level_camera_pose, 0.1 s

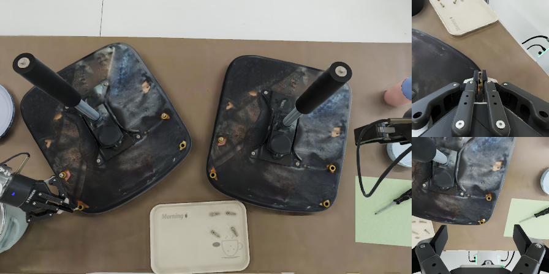R 361 530 75, 2 100 -5, 100 -2 1, 88. L -367 757 -82, 66 65 -38, -47 -4 -88, 9. Camera 874, 1 99 15, 100 -1 0
R590632269502600495600498501088 L408689229566565462453496412009

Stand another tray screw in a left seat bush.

L409689230570563465454501411000
